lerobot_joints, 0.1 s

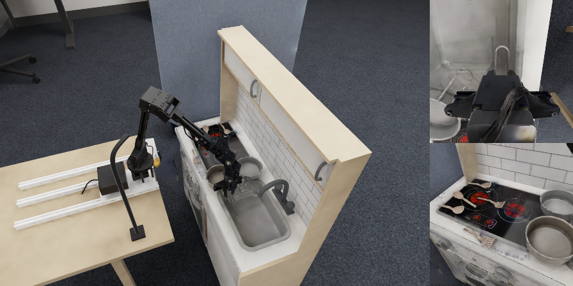R joints -36 18 22 2 50 51, 256 -182 32, 0 0 -100, -100 -3 0, 21. Camera 11 -735 864, 24 67 -71, 94 -34 0
{"j1.pos": -35.9, "j2.pos": 18.1, "j3.pos": 22.1, "j4.pos": 1.7, "j5.pos": 50.3, "j6.pos": 51.4, "grip.pos": 37}

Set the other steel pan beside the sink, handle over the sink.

{"j1.pos": -35.9, "j2.pos": 18.1, "j3.pos": 22.1, "j4.pos": 1.7, "j5.pos": 50.3, "j6.pos": 51.4, "grip.pos": 75}
